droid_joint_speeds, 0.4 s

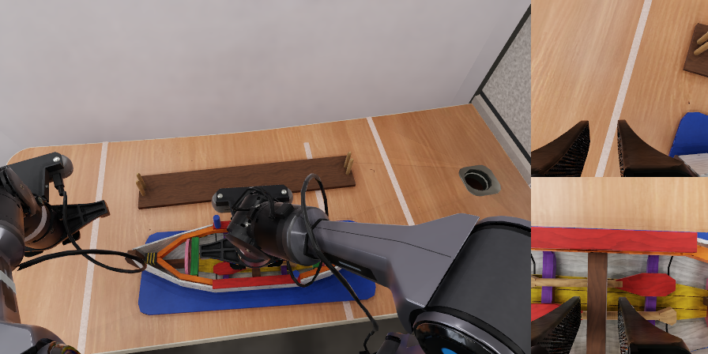R joints 42 86 -39 -16 39 58, 216 -8 49, 25 -1 -97, -5 -100 0, 30. L joints 29 77 -48 1 47 10, 254 291 122, 30 16 -94, 31 -95 -6, 23. Camera -31 6 646, 56 -7 -83, -12 -99 0

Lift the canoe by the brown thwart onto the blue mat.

[0.00, -0.20, -0.21, 0.11, 0.39, -0.15, 0.68, 0.00, 0.00, 0.00, 0.00, 0.00, 0.00, 0.77]
